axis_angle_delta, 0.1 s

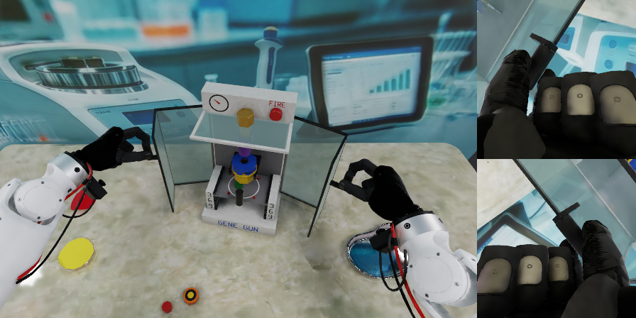R 499 -255 221, 58 77 -27, -80 60 0, 15, tips -32 -113 210, -32 -150 208, -15 -109 143, -2 -110 132, 8 -111 124. L 595 202 219, 20 -94 -26, 98 21 1, 15, tips -21 115 208, -22 151 206, -10 112 139, 3 112 130, 13 114 120. Camera 74 -14 715, 70 0 -72, -1 -100 0

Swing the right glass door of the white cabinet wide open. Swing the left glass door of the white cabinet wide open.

right position: 1.5 -1.2 -0.1; rotation: -0.50 0.31 0.81 2.9; gripper: 0.0; thumb: -0.1 0.0 0.0; index: -0.1 -0.1 0.0
left position: 1.7 0.6 -0.1; rotation: 0.59 0.22 -0.78 2.4; gripper: 0.0; thumb: 0.0 0.0 0.0; index: 0.0 0.0 0.0
